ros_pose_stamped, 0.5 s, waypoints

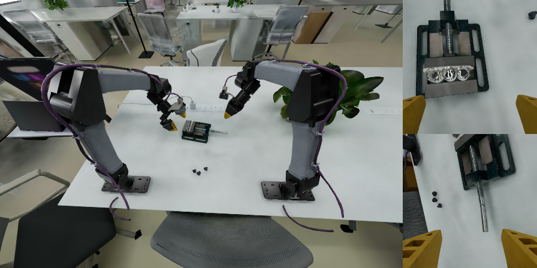R 318 -104 129, -41 57 -71, 70 -30 -64, 59. L 297 140 94, -24 -59 -77, -96 27 10, 93. Camera -79 2 554, 55 4 -83, 4 -100 -2
right_pose: {position: {x: 0.3175, y: -0.1043, z: 0.1291}, orientation: {x: -0.806, y: -0.456, z: 0.041, w: 0.376}}
right_gripper: {position: 0.0587}
left_pose: {position: {x: 0.2970, y: 0.1397, z: 0.0940}, orientation: {x: 0.580, y: -0.741, z: 0.165, w: 0.295}}
left_gripper: {position: 0.0925}

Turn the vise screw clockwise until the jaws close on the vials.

right_pose: {position: {x: 0.3187, y: -0.1038, z: 0.1290}, orientation: {x: -0.805, y: -0.457, z: 0.038, w: 0.376}}
right_gripper: {position: 0.0596}
left_pose: {position: {x: 0.3223, y: 0.1364, z: 0.1094}, orientation: {x: 0.585, y: -0.735, z: 0.212, w: 0.269}}
left_gripper: {position: 0.0930}
